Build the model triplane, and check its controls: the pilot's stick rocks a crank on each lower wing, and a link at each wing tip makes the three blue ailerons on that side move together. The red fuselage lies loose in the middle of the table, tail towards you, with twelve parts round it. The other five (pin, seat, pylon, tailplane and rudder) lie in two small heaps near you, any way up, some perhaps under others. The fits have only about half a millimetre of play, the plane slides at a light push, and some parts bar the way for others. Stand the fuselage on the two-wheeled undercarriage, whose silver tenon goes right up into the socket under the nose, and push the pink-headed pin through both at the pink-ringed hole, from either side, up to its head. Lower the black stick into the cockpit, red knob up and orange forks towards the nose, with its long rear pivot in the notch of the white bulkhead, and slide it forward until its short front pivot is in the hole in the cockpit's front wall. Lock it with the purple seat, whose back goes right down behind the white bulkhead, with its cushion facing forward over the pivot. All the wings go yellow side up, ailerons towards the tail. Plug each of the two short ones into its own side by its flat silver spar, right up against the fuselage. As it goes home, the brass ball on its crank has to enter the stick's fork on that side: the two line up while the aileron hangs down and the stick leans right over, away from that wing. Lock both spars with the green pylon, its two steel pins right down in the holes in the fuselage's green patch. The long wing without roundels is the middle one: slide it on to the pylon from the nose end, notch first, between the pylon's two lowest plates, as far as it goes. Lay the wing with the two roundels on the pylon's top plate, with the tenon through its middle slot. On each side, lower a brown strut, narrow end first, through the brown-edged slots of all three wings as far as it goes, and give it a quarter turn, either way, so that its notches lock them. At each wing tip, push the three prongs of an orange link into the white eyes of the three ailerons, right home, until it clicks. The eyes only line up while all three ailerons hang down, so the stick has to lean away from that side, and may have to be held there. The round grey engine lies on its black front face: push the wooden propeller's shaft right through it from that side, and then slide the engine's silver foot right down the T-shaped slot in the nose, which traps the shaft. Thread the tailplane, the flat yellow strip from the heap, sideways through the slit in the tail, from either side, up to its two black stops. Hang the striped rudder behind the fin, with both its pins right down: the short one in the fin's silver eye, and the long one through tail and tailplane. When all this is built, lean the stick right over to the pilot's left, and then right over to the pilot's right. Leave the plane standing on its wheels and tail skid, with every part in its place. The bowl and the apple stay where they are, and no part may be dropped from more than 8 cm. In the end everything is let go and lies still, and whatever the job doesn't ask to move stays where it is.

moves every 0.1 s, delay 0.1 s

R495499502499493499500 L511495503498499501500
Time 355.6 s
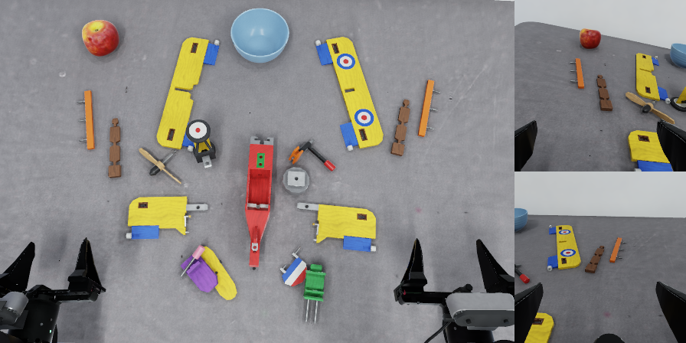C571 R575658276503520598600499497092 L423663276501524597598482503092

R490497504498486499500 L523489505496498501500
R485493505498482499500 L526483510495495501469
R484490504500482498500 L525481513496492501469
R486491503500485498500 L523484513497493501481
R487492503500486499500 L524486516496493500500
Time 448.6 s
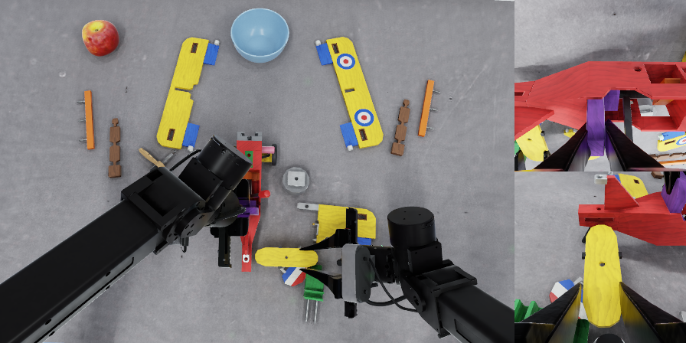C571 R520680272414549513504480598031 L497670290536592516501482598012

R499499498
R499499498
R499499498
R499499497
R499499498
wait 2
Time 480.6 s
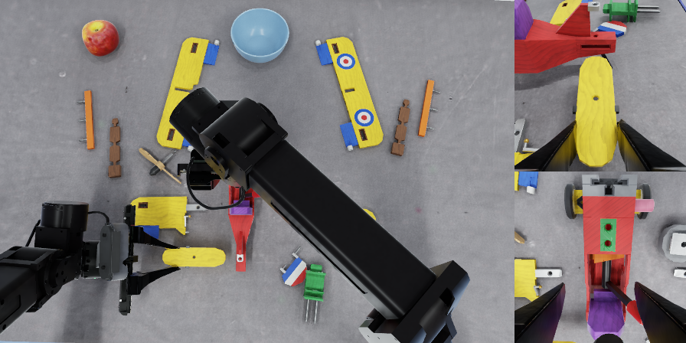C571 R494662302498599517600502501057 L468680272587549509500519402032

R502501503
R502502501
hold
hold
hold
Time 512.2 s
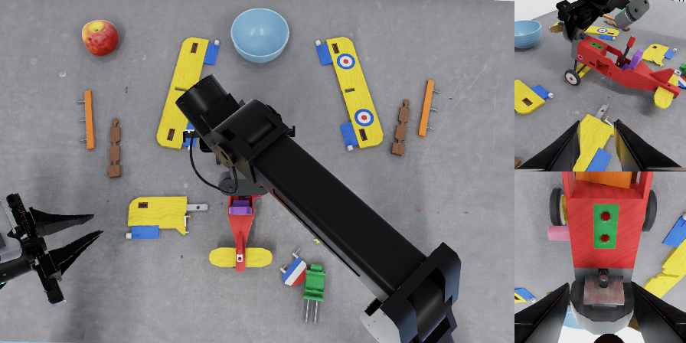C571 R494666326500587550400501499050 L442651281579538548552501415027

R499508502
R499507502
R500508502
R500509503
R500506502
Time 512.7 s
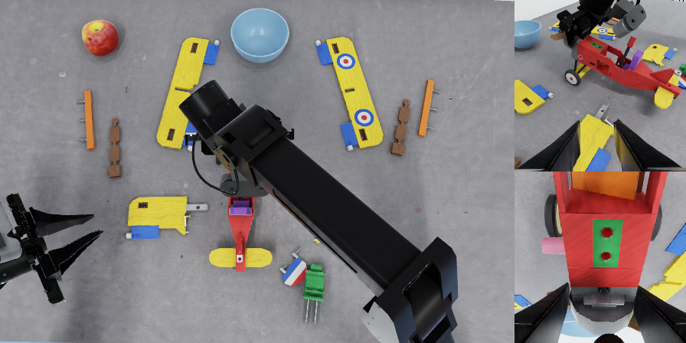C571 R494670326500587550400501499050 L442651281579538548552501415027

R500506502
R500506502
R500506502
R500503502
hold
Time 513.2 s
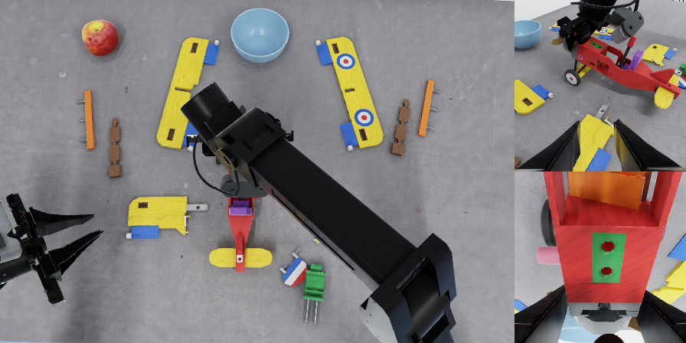C571 R494672327500587550400500499050 L442651281579538548552501415027

hold
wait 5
R500500500500500500514 L504511504499505502500
R500499500500500500514 L508521508499509505500
R500499500500500500510 L510530512499513509540
L511532514500515510540
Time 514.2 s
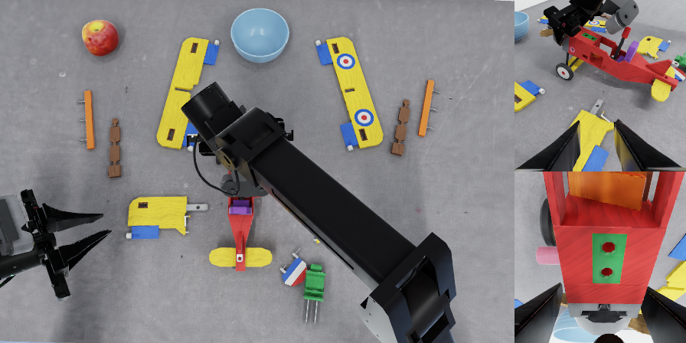C571 R494672327500587550400501498062 L445658283581543539543500410040

L506521509500510507535
R500493495 L506521509500510507517
R500487491 L510526512500513508507
R500487492 L508523508499510506500
R500479488500500501500 L507523508499511507500
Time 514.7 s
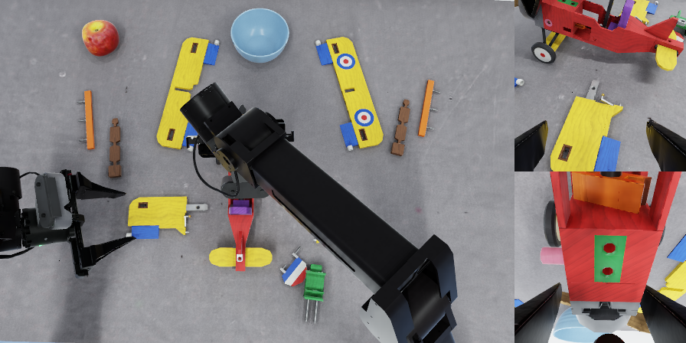C571 R494670325500587549400501498062 L449670288582553523526501403076

R501473483498501500500 L509527511499514508500
R501477485 L508523506499511506500
R501478480496501500500 L507521505498510506500
R502477475493501500500 L508523508498511506500
R502476474492500500500 L508524507498511506500
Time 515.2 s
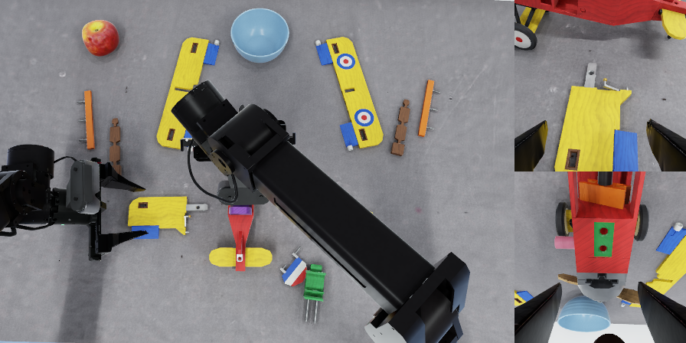C571 R494660318501589545400501498062 L453681294578562507508502400076

R501479469491500501467 L503514501498506503500
R502484463489501500467 L501504499
R501486463488501500480
R502490461488501500500
R503497459487501500500
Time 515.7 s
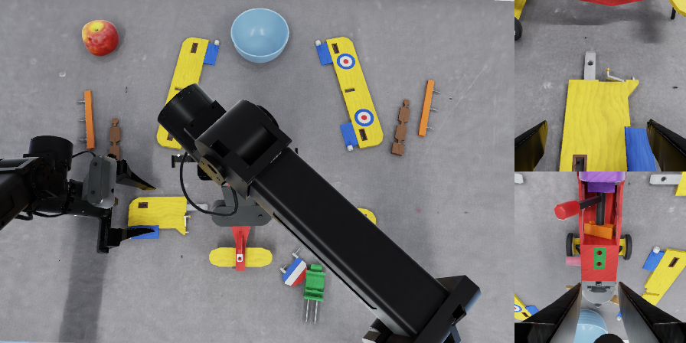C571 R494652304500595531400500498030 L454684294576564503503501400076

R502500460487501500500
R501503460487501501500
R502508460487501500500
R501509462488501500500
R500514464489501501500
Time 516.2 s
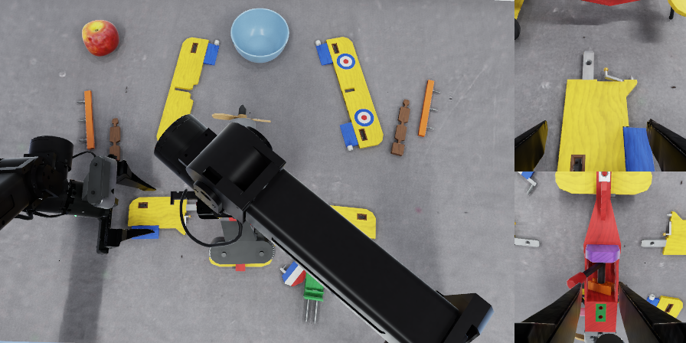C571 R494655286501599512400501499030 L454685294576564502503500400076

R500517467490501501500
R499517472491501501500
R498510482494501502500
R498508486496501502500
R499509487496501502500
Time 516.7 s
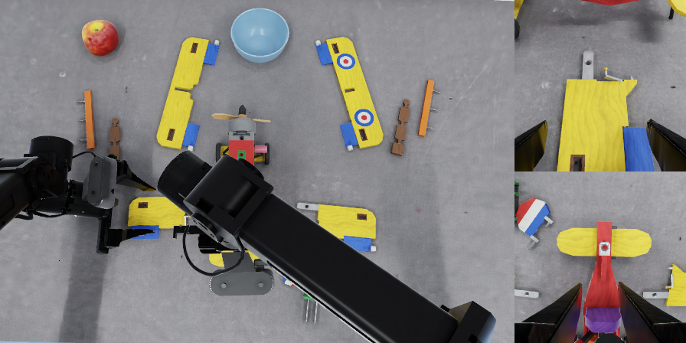C571 R495663276501600500400501499030 L454685294576564502503500400076

R499510486496501501500
R499507488497501501500
R499504490498500501500
R499503492498500501500
R499503492497501501500
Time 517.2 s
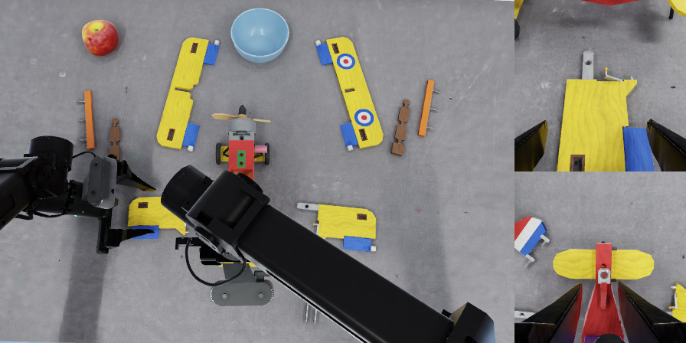C571 R494668272501600497400501499030 L454685294576564502503500400076

R499503492497501501500
R500504491
R500503492
R499500494
R499497496
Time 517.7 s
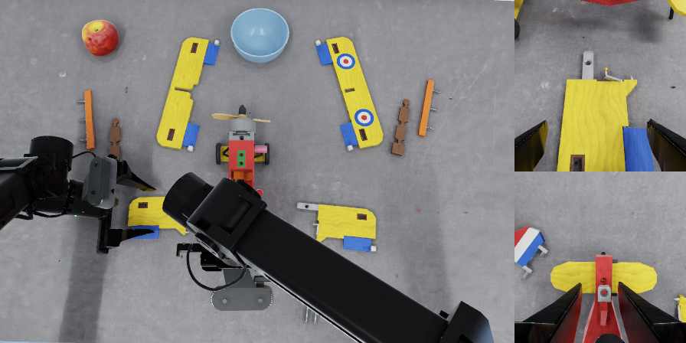C571 R494671270501600495400501499030 L454685294577564502503500400076

R500497496
R500497496
R500497496
R500498497
R501499498
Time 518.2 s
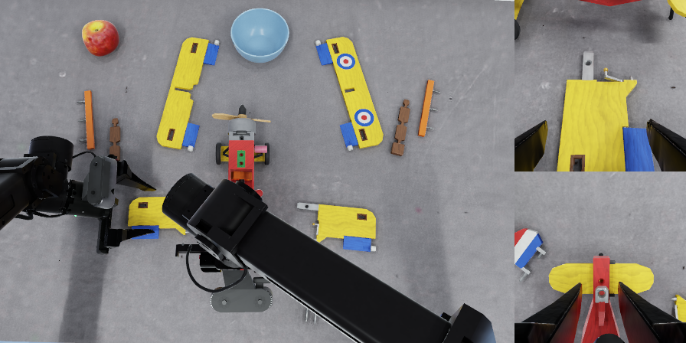C571 R494670269500600494400500500030 L454685294577564502503500400076

R501499499
hold
hold
hold
hold
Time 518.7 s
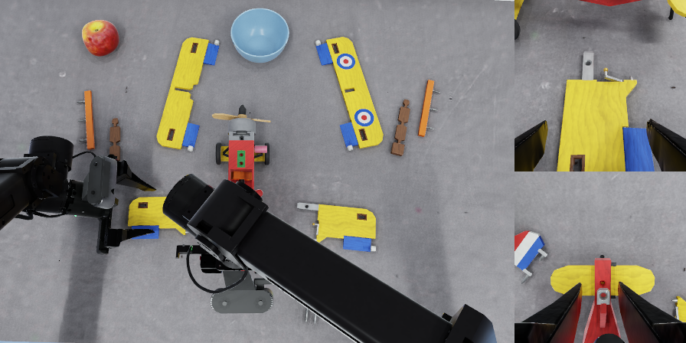C571 R494670269500600494400500500030 L454685294577564502503500400076

R500508500 L506505500
R500516499 L512510501
R499520499 L515513501
R497519500 L514513501
R497517501 L512511501
R498515501 L510509502
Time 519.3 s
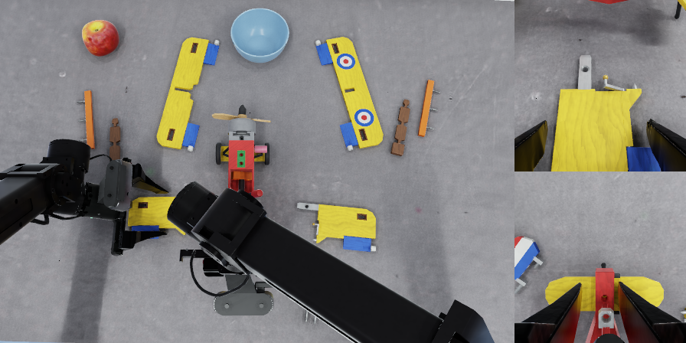C571 R494677268500600494400500500030 L460690294577564501502500400076

R499511501 L505506502
R499506501 L502503501
R499504500499500500477 L500501500500500501472
R500504500499500500477 L500501500500500501472
R500503500499500500489 L500501500500500501484
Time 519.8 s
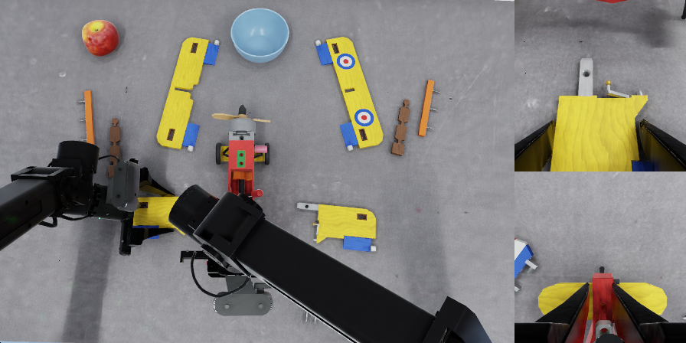C571 R494679268500600494400500500016 L462691294577564502502500400060

R500503500499500500492 L500501500500500501489
R500503500500500500492 L499501500500500501489
R500503500500500500492 L499501500500499501489
R500502501 L499492500
R500502501 L500485500
R500502500 L500487500
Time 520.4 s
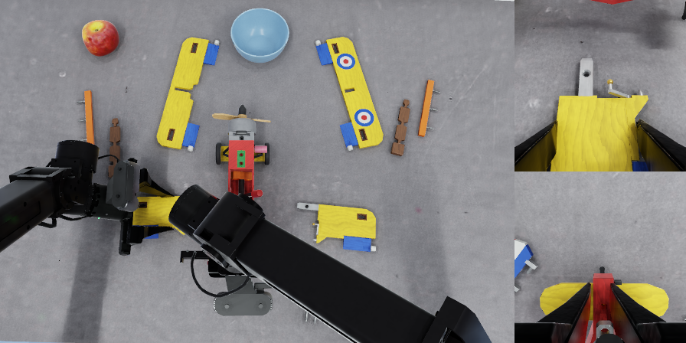C571 R494679268500600494400500500016 L461688294576565503502501400060

L500488499
L500489499
L500488500
L501490500
L500491499
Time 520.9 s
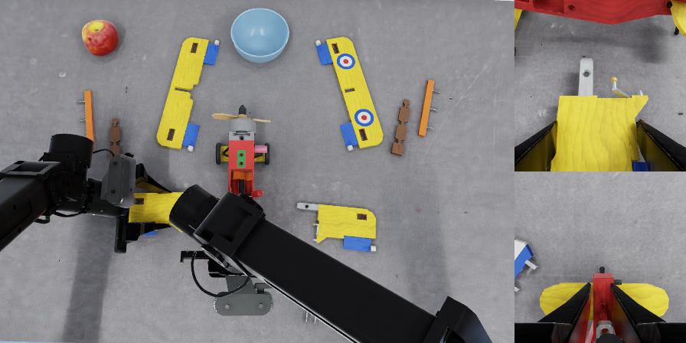C571 R494679268500600494400500500016 L461683294576565502502501400060

L500491500
L500491500
L500492500
L500495500
L501498500
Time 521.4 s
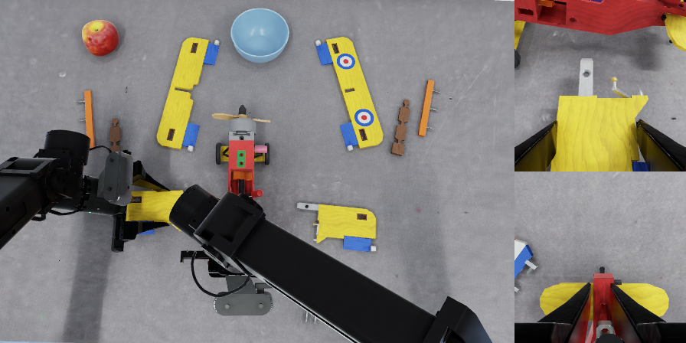C571 R494679268500600494400500500016 L461680294576565502502501400060

hold
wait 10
L504497512504501499490
L508495524508501500490
L510494529510501499490
L509495525509501500490
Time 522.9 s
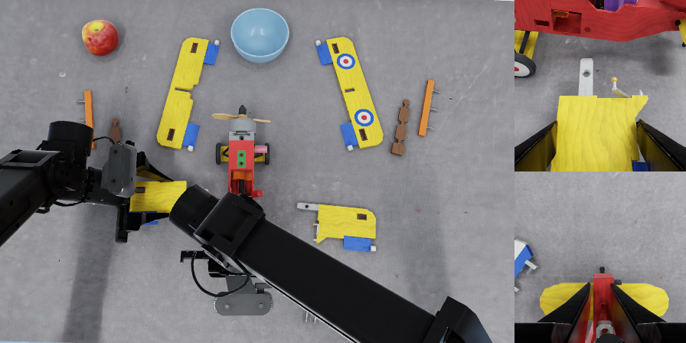C571 R494679268500600494400500500016 L464678301576564506501508400060

L507496520507501500490
L506497516505501500490
L503500510
L504500507502500500490
L506500506
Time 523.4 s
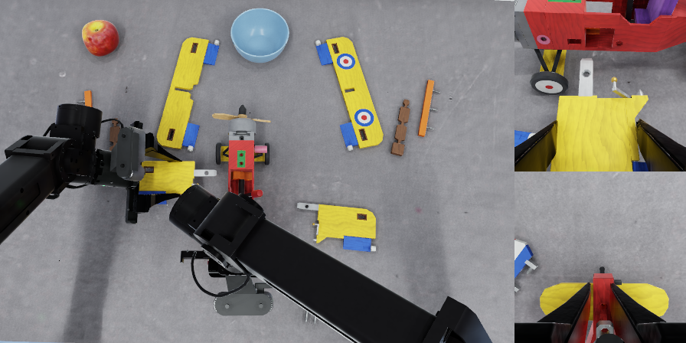C571 R494679268500600494400500500016 L467677307577563509500515401060

L507500506502500500490
L506500506
L505500506502500501490
L505500506
L504501505502499501490
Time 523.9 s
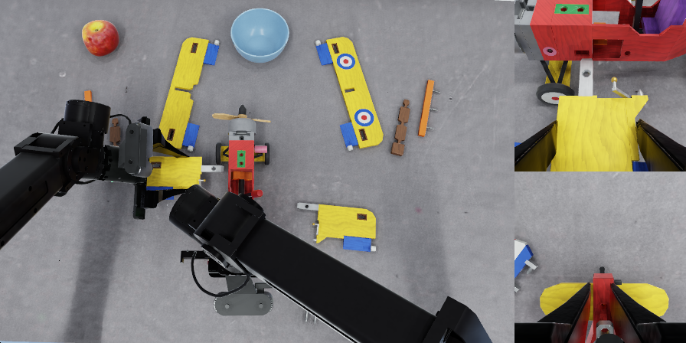C571 R494679268500600494400500500016 L470676309578562510499517401060

L502501504
L500502503
L499502501
L499502501
L498503501
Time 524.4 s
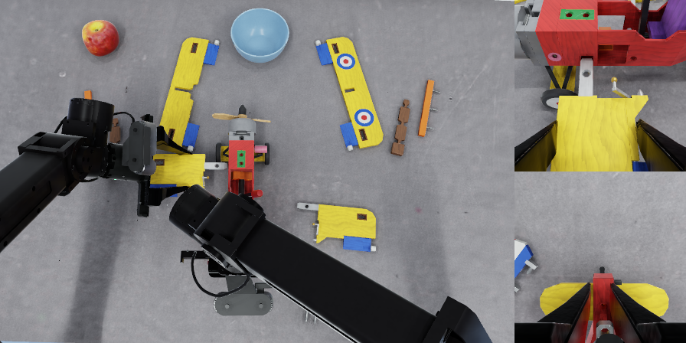C571 R494679268500600494400500500016 L471676310578562511500518402060

L498503501
L499502501
hold
hold
hold
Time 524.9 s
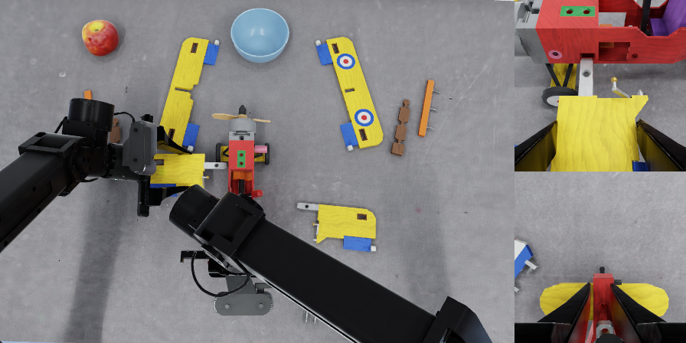C571 R494679268500600494400500500016 L471676310577563512500518402060

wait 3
L501500500
L502500500
L503500500
L504500499
L503500499
L503500500
L503500500
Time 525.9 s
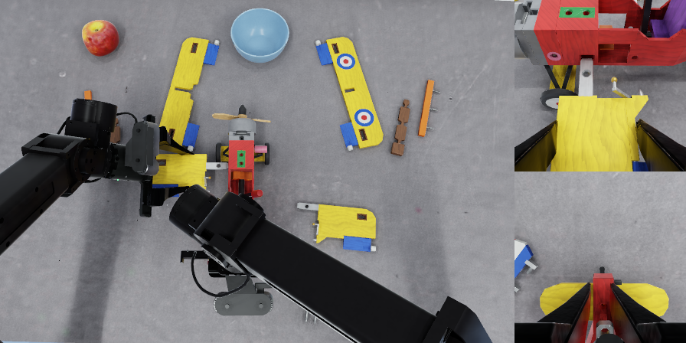C571 R494679268500600494400500500016 L472677310577563512500518402060

L504500500
L503500500
L503500499500501500490
L502499499
hold
